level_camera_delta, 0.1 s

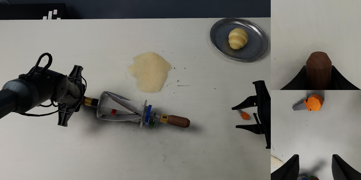R 282 578 243, -49 84 23, 10 32 -94, 41. L -169 607 313, 5 95 32, 23 -32 92, 27. Camera 640, 0 87 49, 100 0 0

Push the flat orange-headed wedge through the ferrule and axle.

R520499504491536507501 L500499501487500504473
